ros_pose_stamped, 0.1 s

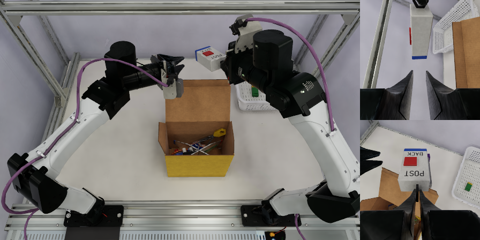R 321 -116 434, 83 42 -36, 44 -90 -5, 4. L 349 1 414, 39 -91 -12, -44 -7 -89, 19. Camera -167 1 954, 51 1 -86, 0 -100 -1
right_pose: {position: {x: 0.3209, y: -0.1163, z: 0.4344}, orientation: {x: -0.805, y: -0.171, z: -0.548, w: 0.145}}
right_gripper: {position: 0.0038}
left_pose: {position: {x: 0.3494, y: 0.0010, z: 0.4136}, orientation: {x: 0.309, y: -0.681, z: 0.663, w: 0.016}}
left_gripper: {position: 0.0192}

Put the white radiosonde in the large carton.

right_pose: {position: {x: 0.2638, y: -0.1251, z: 0.4230}, orientation: {x: -0.785, y: -0.329, z: -0.510, w: 0.124}}
right_gripper: {position: 0.0000}
left_pose: {position: {x: 0.3134, y: 0.0373, z: 0.3709}, orientation: {x: 0.445, y: -0.669, z: 0.589, w: 0.083}}
left_gripper: {position: 0.0000}
